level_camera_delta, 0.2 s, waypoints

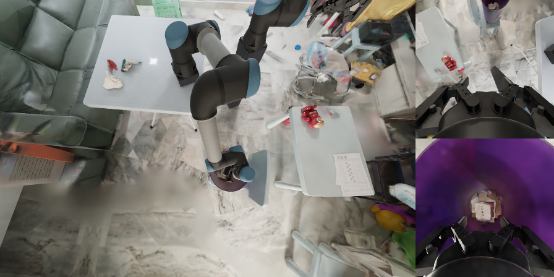R 149 937 -32, -16 99 2, 40 4 91, 85. L 427 370 515, -1 100 -2, -94 -1 33, 85. Camera 1483, -1 98 22, 100 1 0

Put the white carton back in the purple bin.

R495387513500500500501 L500500500
